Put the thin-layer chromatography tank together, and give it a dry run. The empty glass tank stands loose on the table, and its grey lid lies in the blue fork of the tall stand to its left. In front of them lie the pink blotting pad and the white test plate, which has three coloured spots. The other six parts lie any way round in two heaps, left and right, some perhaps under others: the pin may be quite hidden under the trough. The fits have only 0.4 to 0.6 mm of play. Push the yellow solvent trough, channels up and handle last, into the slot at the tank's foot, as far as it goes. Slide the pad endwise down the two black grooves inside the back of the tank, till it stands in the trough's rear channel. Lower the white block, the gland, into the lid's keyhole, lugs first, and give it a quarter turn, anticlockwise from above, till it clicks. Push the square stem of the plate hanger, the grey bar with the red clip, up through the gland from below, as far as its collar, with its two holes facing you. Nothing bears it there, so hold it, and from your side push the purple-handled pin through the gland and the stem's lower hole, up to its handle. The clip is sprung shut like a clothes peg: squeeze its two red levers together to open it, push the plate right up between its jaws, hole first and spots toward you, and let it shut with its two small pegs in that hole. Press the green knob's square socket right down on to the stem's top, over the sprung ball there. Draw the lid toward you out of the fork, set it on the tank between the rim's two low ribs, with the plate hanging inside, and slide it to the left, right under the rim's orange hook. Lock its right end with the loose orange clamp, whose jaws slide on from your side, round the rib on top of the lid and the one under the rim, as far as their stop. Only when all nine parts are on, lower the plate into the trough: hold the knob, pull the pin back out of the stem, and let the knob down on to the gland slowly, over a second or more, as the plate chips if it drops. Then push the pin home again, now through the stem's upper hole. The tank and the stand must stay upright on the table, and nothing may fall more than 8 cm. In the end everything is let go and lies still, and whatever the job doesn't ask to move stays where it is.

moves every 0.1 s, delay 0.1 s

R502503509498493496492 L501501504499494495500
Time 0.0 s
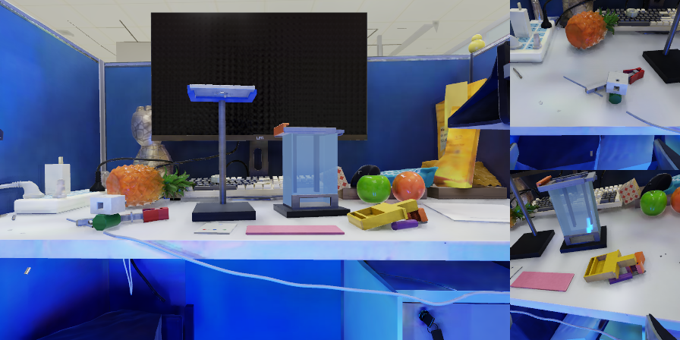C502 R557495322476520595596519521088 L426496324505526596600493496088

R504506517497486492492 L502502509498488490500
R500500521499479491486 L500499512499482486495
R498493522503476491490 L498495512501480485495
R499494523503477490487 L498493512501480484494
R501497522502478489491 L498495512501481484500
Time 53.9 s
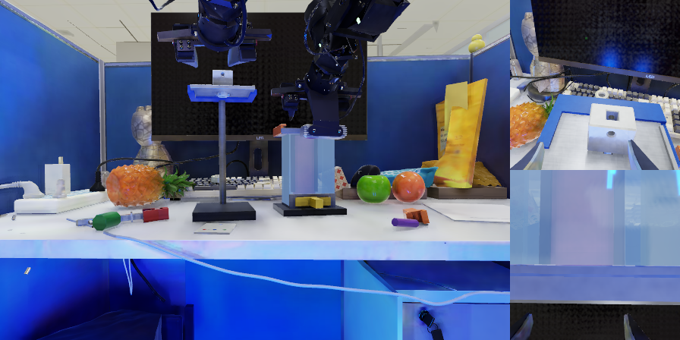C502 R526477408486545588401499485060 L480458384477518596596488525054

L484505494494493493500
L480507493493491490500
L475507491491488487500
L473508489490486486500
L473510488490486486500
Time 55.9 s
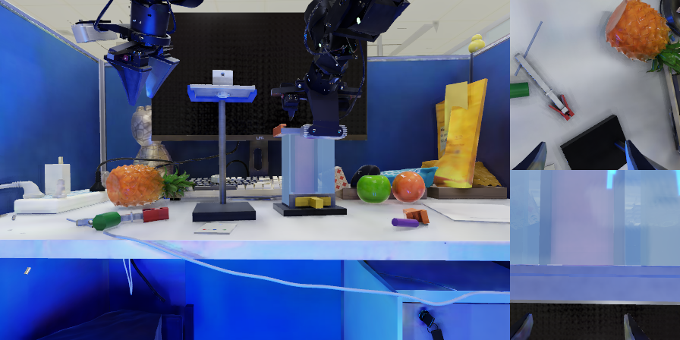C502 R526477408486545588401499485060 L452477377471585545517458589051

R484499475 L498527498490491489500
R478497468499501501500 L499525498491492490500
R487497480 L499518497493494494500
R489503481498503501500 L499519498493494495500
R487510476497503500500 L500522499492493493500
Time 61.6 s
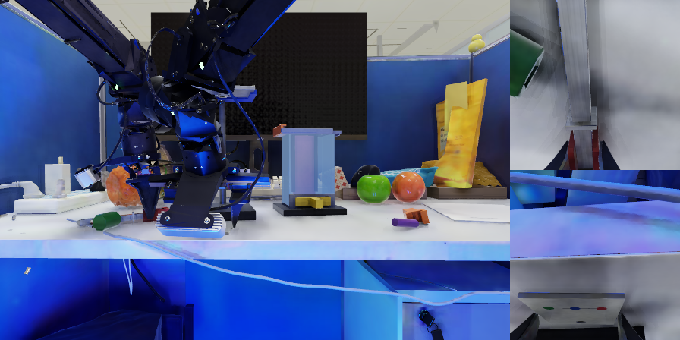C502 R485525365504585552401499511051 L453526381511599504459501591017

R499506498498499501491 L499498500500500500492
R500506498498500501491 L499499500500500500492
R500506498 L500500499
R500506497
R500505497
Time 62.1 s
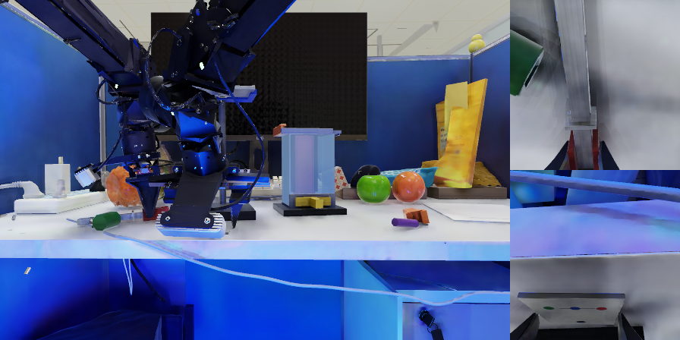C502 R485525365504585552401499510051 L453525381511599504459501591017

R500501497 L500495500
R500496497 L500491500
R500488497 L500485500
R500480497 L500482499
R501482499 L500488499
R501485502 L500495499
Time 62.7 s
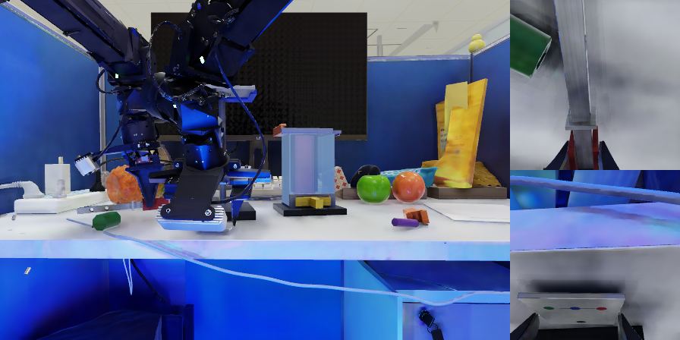C502 R486523364504588548400499510051 L453520382511599504459500591017

R501488502
R500488503
R500488503
R500488503
R500491503
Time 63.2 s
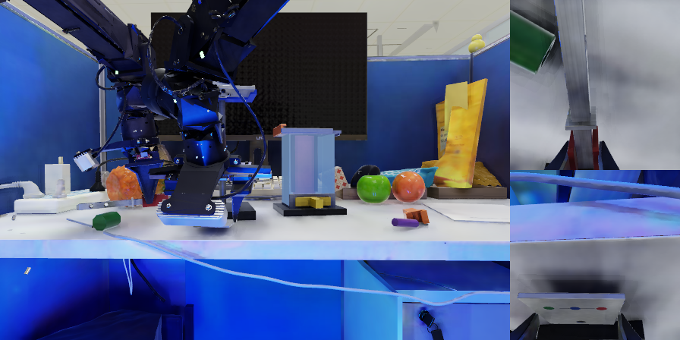C502 R486521363503587548401498510051 L453519381511599504459500591017

R501494502
R501497501
hold
hold
hold
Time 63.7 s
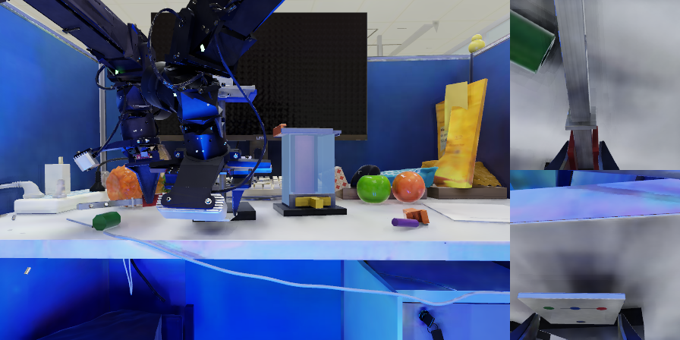C502 R486520364504587550401498511051 L453519381511599504459500591017

R513501500501498499490 L493488502502505498490
R526502501501496499490 L487474504505510495490
R525501503502496500490 L486472505505511495490
R526501505502496501490 L489472505508513494490
R528504503502494501490 L492476502508517493490
R517509502501495501490 L495476504510519492490
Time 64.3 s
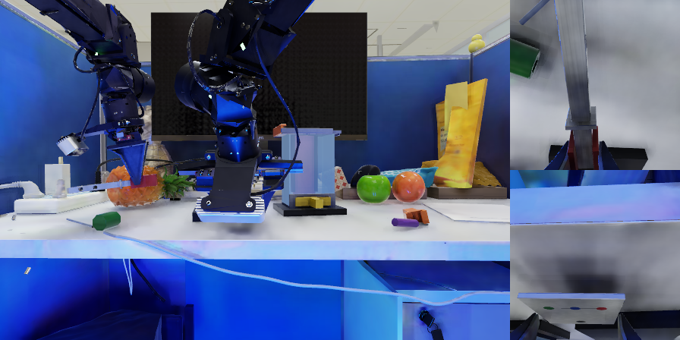C502 R498521364503586551400500507051 L448510383518598509472496596017

R504513504501497501490 L495478506512519493490
R497512501 L497482506512519493490
R497512500 L499483506513519493490
R498509500 L502485505513519493490
R498507499 L502485506514518494490
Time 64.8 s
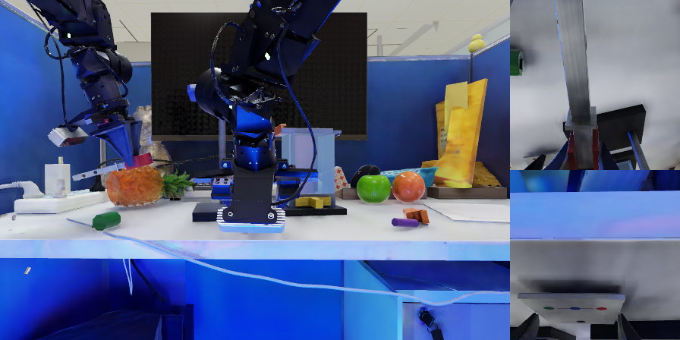C502 R501523365501585553400499504051 L445501384534592518500481598017

R499506499 L504486506515518494490
R499506499 L504487506516518494490
R499506499 L505488507516518495490
R499506499 L506489507516518495490
R499504499 L508490506517518495490
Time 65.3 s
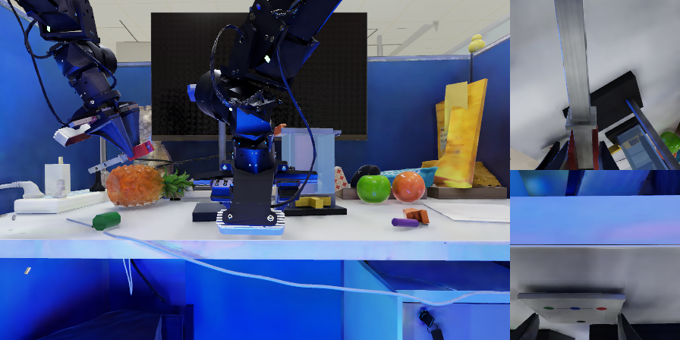C502 R501524365501585553400499504051 L446497385546585525523462589017

R500502500 L508490506517518495490
L509490507518517496490
L509491506518517496490
L510492506519517496490
L510492506519517496490
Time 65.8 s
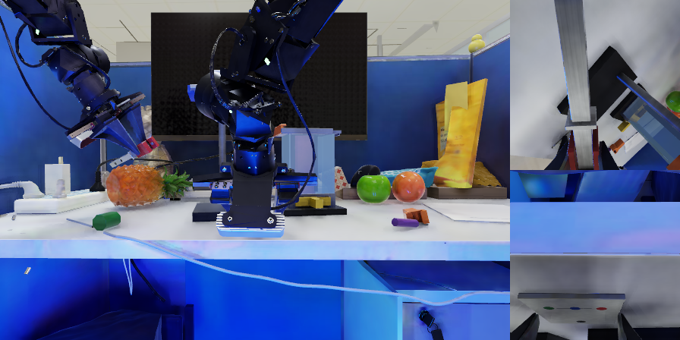C502 R501525365501585553400499503051 L449496386557577529539444573017

L511492506520516496490
L512492505520516496490
L512492506521516496490
L512492506521516497490
L512492505521515497490
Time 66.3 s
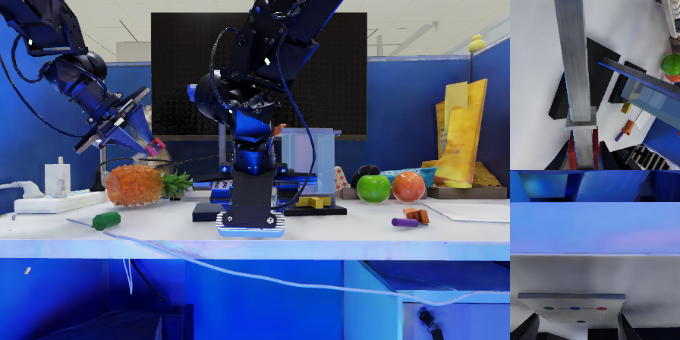C502 R501525365501585553400499503051 L453496387568566533551426543017

L513493505521515497490
L514493505522515497490
L514493505522515497490
L515494504522514497490
L516494504523514497490
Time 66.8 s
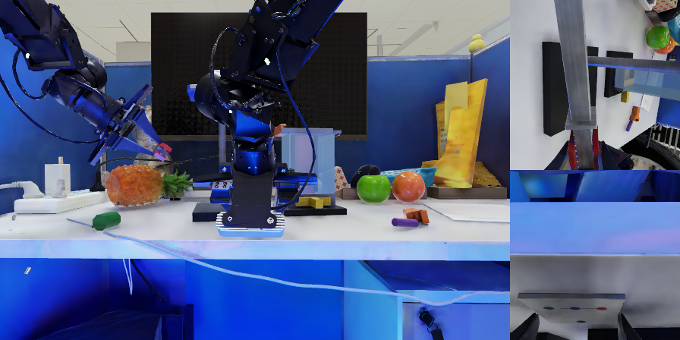C502 R501525365501585553400499503051 L457496389575556535555417514017

L516495503523514498490
L516495504523514498490
L516497503523514498490
L516499503522514497490
L516499502522513497490
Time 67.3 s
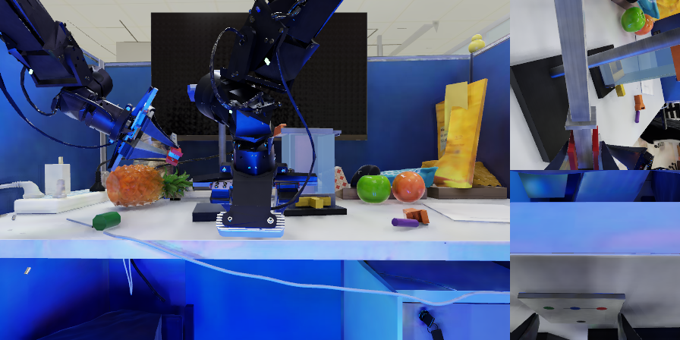C502 R501525365501585553400499503051 L464497390583543534553419475017

L516499502523513498490
L516498502523513498490
L516499502523512498490
L516500501523512498490
L516500501524512498490
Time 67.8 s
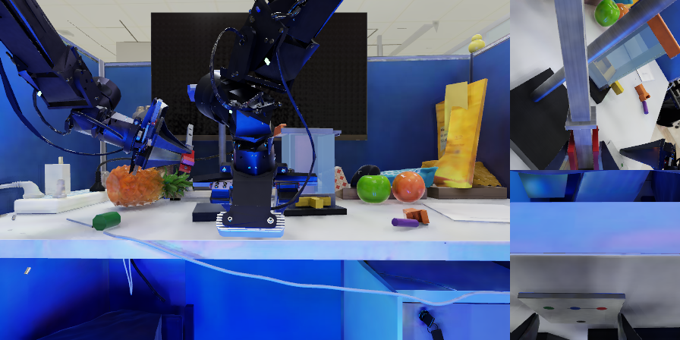C502 R501525365501585553400499503051 L469499391589534532546429447017

L515499500523511498490
L513498500520509498490
L511498500517508498490
L510498500515508498490
L510499499515507498490
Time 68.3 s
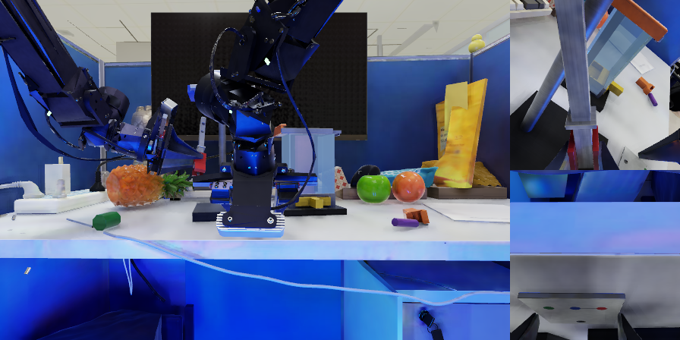C502 R501525365501585553400499503051 L475501392593525528537446425017

L510497500516507498490
L509496499514506499490
L505497499509505499490
L503496499506503499490
L502496499504502499490
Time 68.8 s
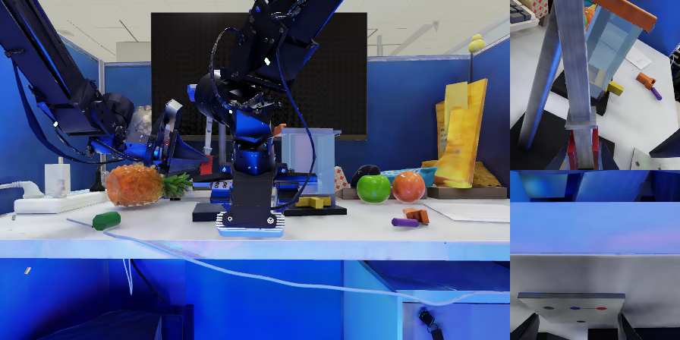C502 R501525365501585553400499503051 L477502392594521526533456417017

L501496499504502499490
L502496499503502499490
L502497499503502499490
L501497499503501499490
L501498499
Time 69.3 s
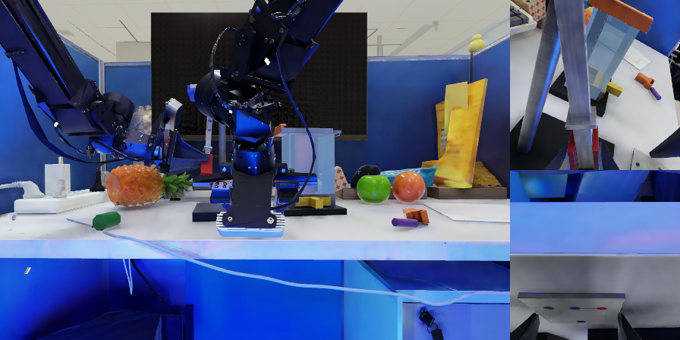C502 R501525365501585553400499503051 L477501392595520526532458415017

hold
hold
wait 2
L505501501507503499490
L510502501514506499490
L513505501519508499490
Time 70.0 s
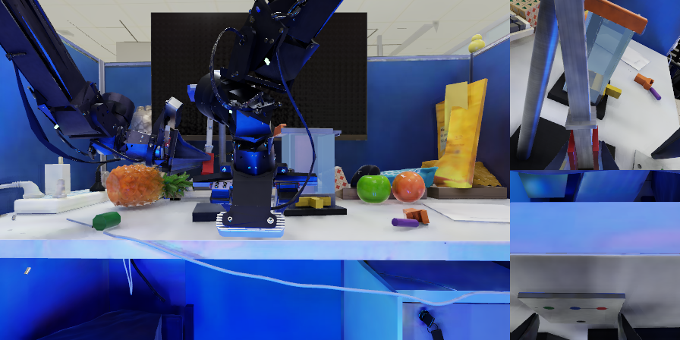C502 R501525365501585553400499503051 L479501392596517524528465411017

L513505501521508500490
L512504502521507499490
L511503502519506499490
L508502502515504500490
L505494502511503500490
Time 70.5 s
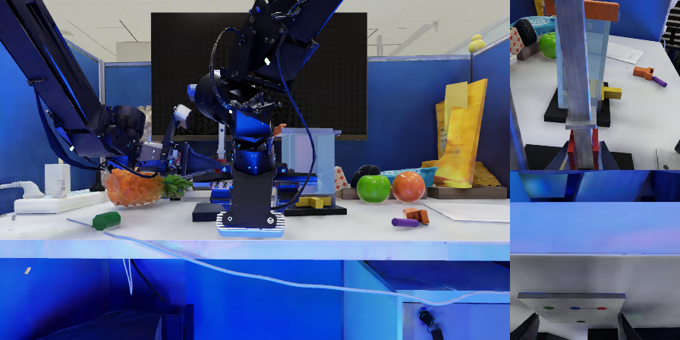C502 R501525365501585553400499503051 L484503393598511517518489402017

L504487502509502500490
L502491502505501500490
L501496501
L500497501
L500498501
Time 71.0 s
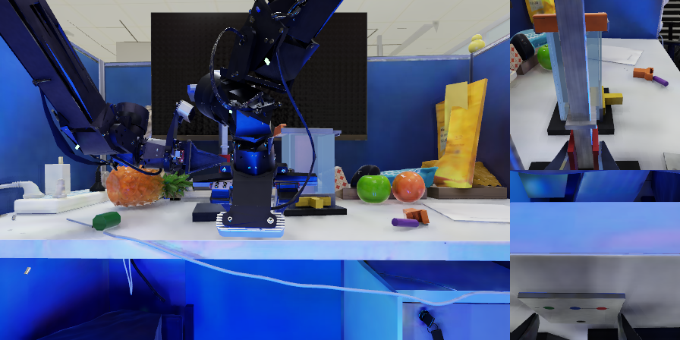C502 R501525365501585553400499503051 L486501393598510515515498401017

L500498501
L500498501
L500498501
L500498501
L500498501
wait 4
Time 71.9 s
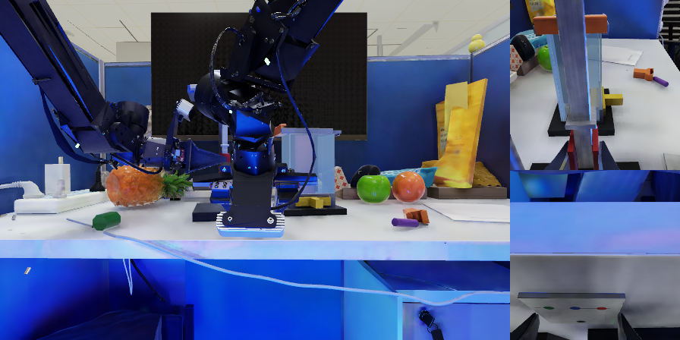C502 R501525365501585553400499503051 L486501393598510515516498401017

R500500500500500500518
R500500500500500500518
R499500500500500501512
hold
hold
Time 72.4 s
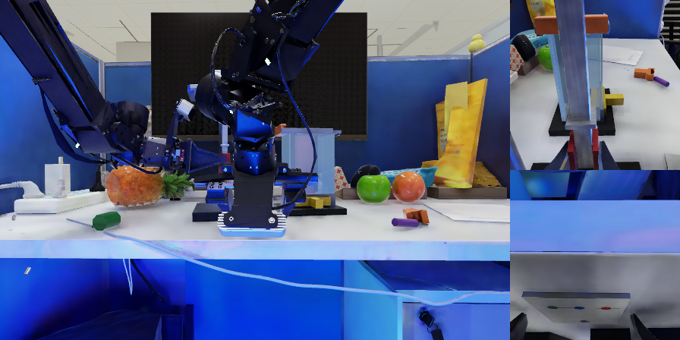C502 R501525365501585553400499504067 L486500393598510516516498401017

hold
hold
hold
hold
R499489492
R499477485
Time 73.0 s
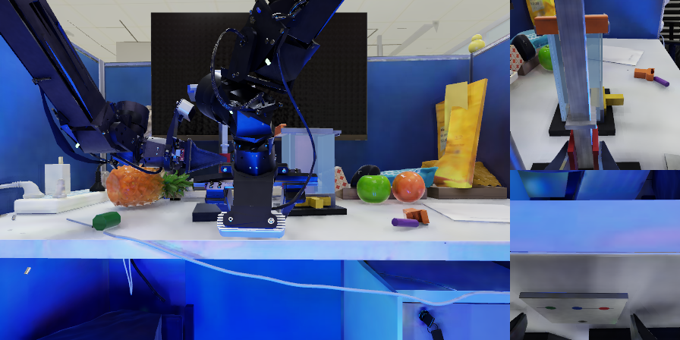C502 R501525364500585552400498503067 L486500393598510516516498401017

R514476486499503494491
R530478494500506489491
R529486501501506490494
R532488504501506489485
R536489504500507487486
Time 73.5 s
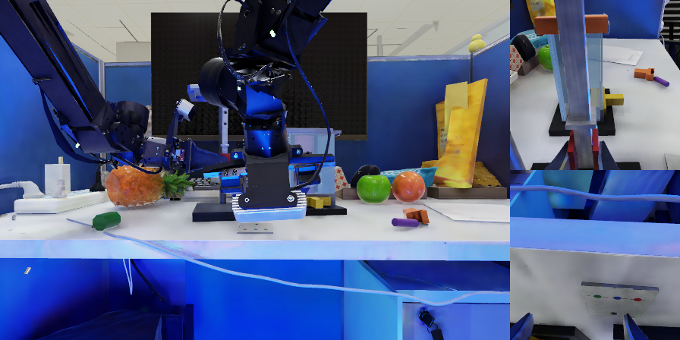C502 R508520358509588546400508505055 L486500393598510516516498401017

R537489504500506486493
R539490504500506485486
R541491504500506484487
R538491504500506485493
R539492503499506484500
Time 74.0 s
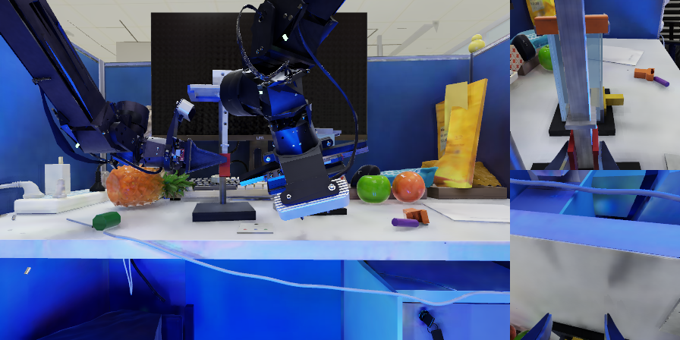C502 R523519358530587540405527513033 L486500393598510516516498401017

R539491503499506484500
R537491503500505485500
R525491504501503490500
R521492504501502491500
R521493503501503490500
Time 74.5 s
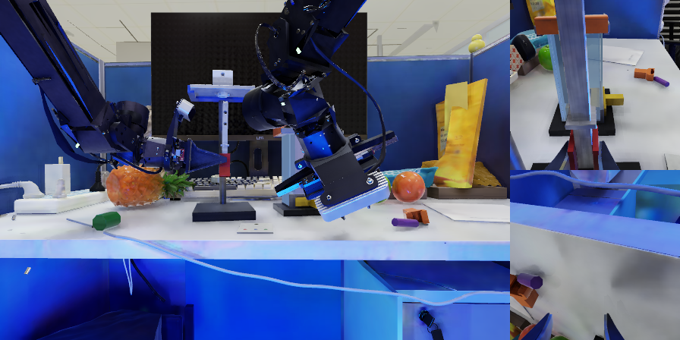C502 R537519358547582533412543517033 L486500393598510516516498401017

R521492503501502490500
R519491504502502491500
R515491505502502493500
R514492504502501493500
R513492504502501493500
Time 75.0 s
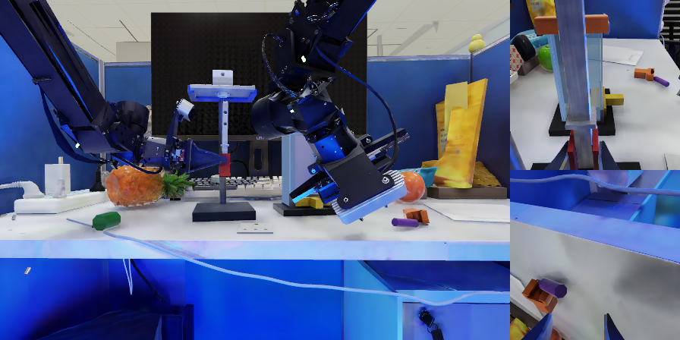C502 R543519357554579529416550519033 L486500393598510516516498401017

R513492504502501493500
R514492504502501493500
R511492504502501494500
R508492504515517501500
R506492504529532507500
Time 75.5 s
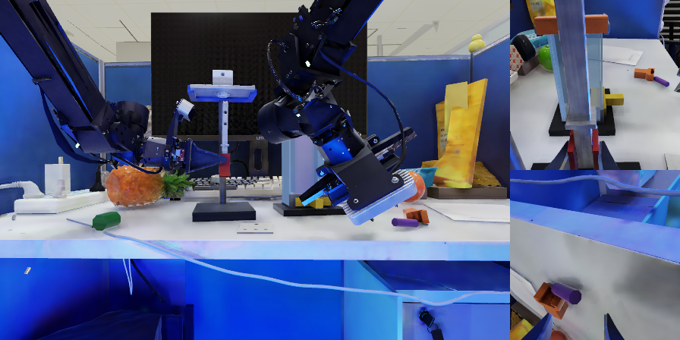C502 R546519357557577527418552526033 L486500393598510516516498401017

R505492505537542511500
R504492506539545513500
R504492505540545513500
R504492505540545513500
R504492505540546513500
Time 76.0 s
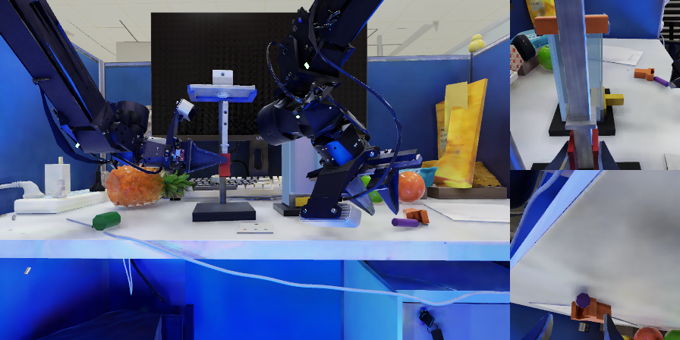C502 R547519357559576528454503589033 L486500393598510516516498401017

R504492505540546513500
R504492505540545513500
R504492505540545513500
R504492505540546514500
R504492505541546514500
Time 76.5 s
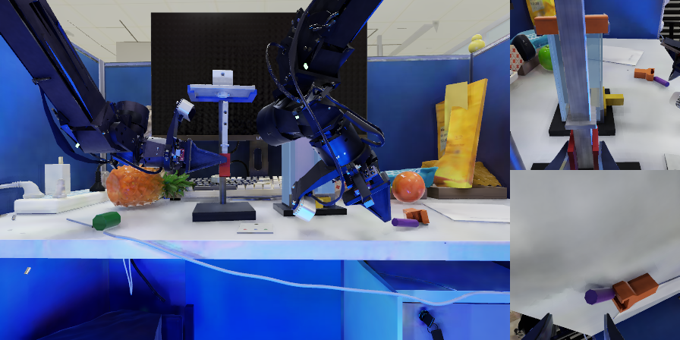C502 R547519356560575527519453586033 L486500393598510516516498401017

R503492506541546514500
R503492506541546514500
R503491506541546514500
R503491506541546514500
R503491506528529508500
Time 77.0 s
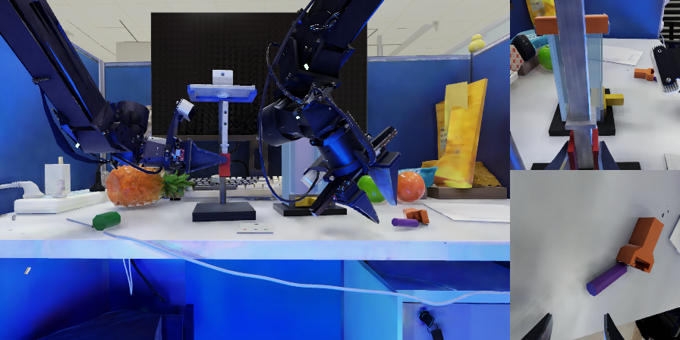C502 R546519356561575526574435516033 L486500393598510516516498401017

R504491506515513502500
R504491506507504499500
R504490507505501498500
R503490507504500497500
R503490507504500497500
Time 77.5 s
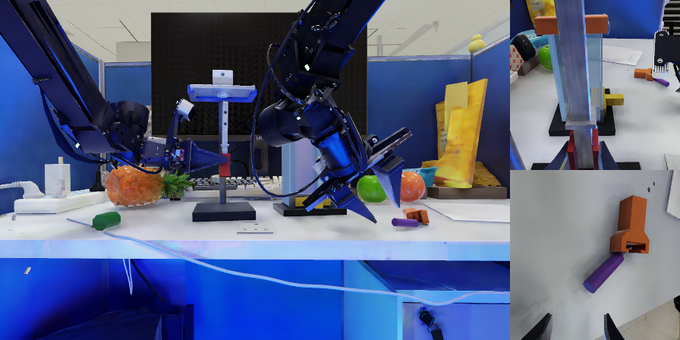C502 R546520356561575526579439492033 L486500393598510516516498401017

R503491505504500498500
R502495502
R502497501
hold
hold
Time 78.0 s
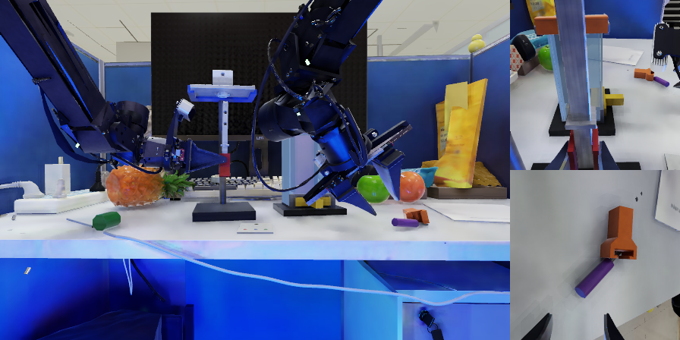C502 R547517357562573528578438490033 L486500393598510516516498401017

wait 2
R500500500513516506500
R500500501526532512500
R500500500534542516500
R500500500537544517500
R500500500537545517500
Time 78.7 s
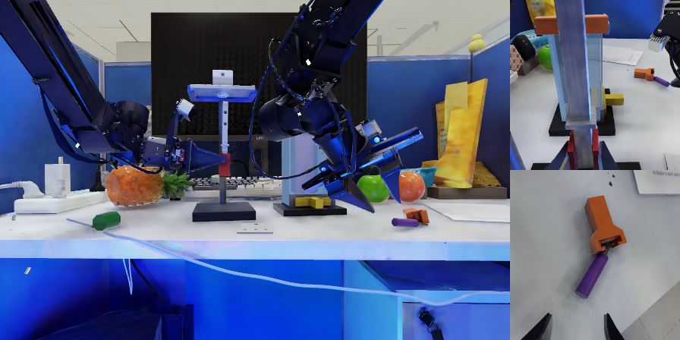C502 R547517358562574527570465438033 L486500393598510516516498401017

R500499500537545517500
R500499500524529511500
R499499500511513505500
R500500500503503501500
hold
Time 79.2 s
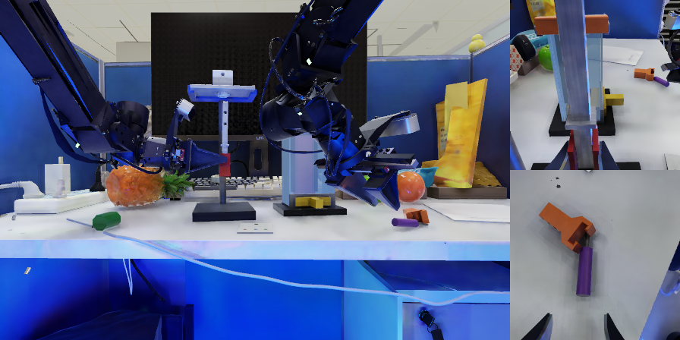C502 R547517358561574527542499409033 L486500393598510516516498401017

hold
hold
hold
R508506503502501500500 L499499499501500499490
R516513507503502500500 L498497497501500498490
R520515509504502500500 L498497497
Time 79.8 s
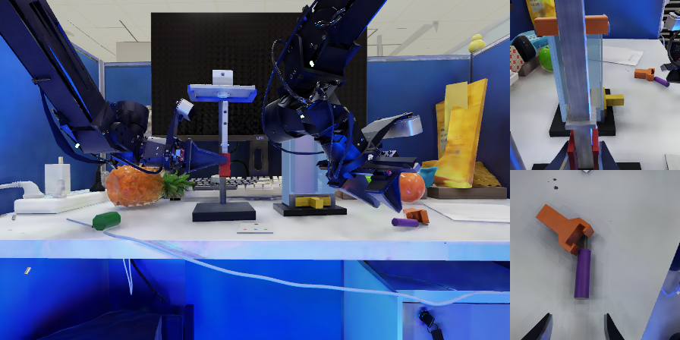C502 R550519359562574528540501408033 L486500393598509516516499401017

R518514510504501500500 L499498498
R512511509
R509509508
R506506505
R504505502
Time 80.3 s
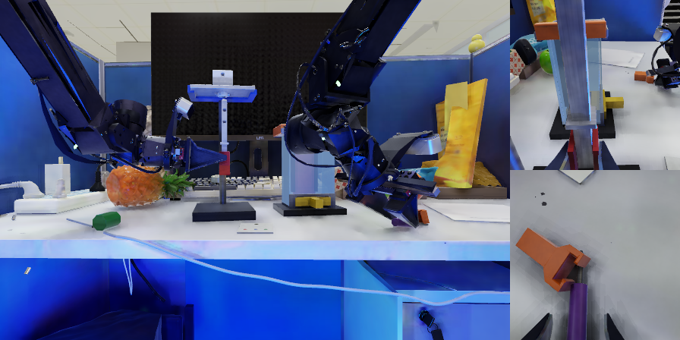C502 R556524362562573530539505408033 L486500393598508516516499401017

R501504501
R500503501
R500502501499499500473
R500502500499499500473
R500502500499499500486
